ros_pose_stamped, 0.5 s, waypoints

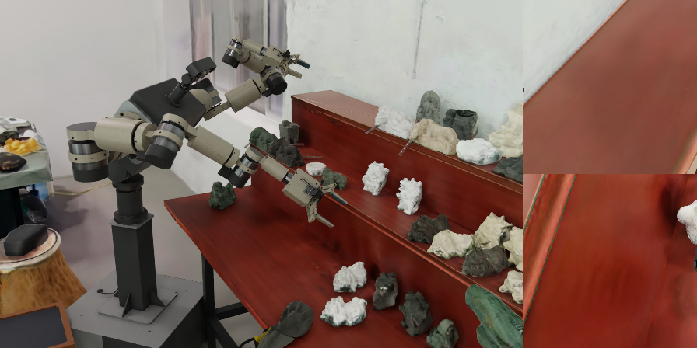R 749 -254 184, 82 12 -56, -31 -73 -61, 75. L 450 418 490, 93 2 -37, -12 -93 -34, 76. Camera 1038 -1740 861, -32 88 -34, 94 34 0
right_pose: {position: {x: 0.7492, y: -0.2542, z: 0.1843}, orientation: {x: -0.833, y: 0.294, z: -0.416, w: 0.218}}
right_gripper: {position: 0.0752}
left_pose: {position: {x: 0.4499, y: 0.4180, z: 0.4901}, orientation: {x: -0.815, y: 0.147, z: -0.550, w: 0.109}}
left_gripper: {position: 0.0756}

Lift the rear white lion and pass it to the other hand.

right_pose: {position: {x: 0.7973, y: -0.3363, z: 0.0990}, orientation: {x: -0.851, y: 0.166, z: -0.493, w: 0.077}}
right_gripper: {position: 0.0756}
